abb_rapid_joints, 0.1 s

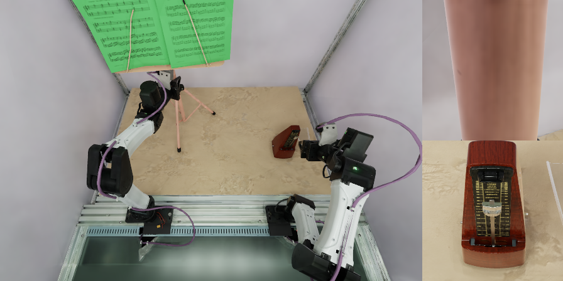R joints -25 42 57 -60 -19 -18, 215 -341 251, 74 1 -67, 1 -100 0, 67. L joints -11 93 65 27 12 0, 503 180 317, 93 -37 -2, -37 -93 0, 18. Camera -111 26 845, 50 1 -87, 0 -100 -1
T_ROB_R: MoveAbsJ [-25.4,42.2,56.7,-59.7,-19.0,-18.0], vmax, fine, tool0;
T_ROB_R: g_MoveTo 66.8;
T_ROB_L: MoveAbsJ [-10.8,93.4,65.4,26.8,11.9,0.2], vmax, fine, tool0;
T_ROB_L: g_MoveTo 17.6;

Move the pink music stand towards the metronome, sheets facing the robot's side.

T_ROB_R: MoveAbsJ [-25.9,42.2,56.9,-60.2,-19.7,-18.2], vmax, fine, tool0;
T_ROB_R: g_MoveTo 67.5;
T_ROB_L: MoveAbsJ [-10.8,93.0,66.4,25.0,11.9,0.1], vmax, fine, tool0;
T_ROB_L: g_MoveTo 0.0;
